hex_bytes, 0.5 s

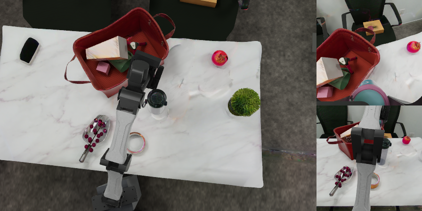R -47 1244 336, 23 69 69, 93 5 -36, 68. Camera 1534, 0 99 17, 100 0 0

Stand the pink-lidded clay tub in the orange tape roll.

64E68F67383572F7FB2AA
